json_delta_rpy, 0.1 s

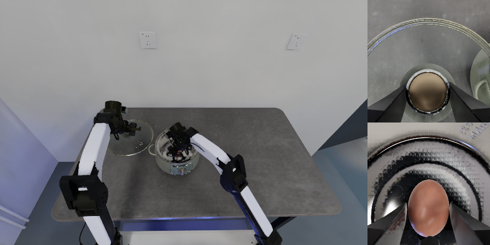R 456 64 68, 31 23 -92, 62 -78 1, 46. L 454 301 237, 55 -6 -83, -13 -99 -1, 45. Camera -120 52 884, 70 -3 -72, -2 -100 2

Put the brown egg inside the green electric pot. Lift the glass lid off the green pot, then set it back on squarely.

{"right": {"position": {"x": -0.7, "y": -0.9, "z": 5.8}, "rotation": {"roll": 0.4, "pitch": -0.5, "yaw": 0.0}, "grip": 0.66}, "left": {"position": {"x": -0.1, "y": -7.8, "z": -0.3}, "grip": 0.34}}
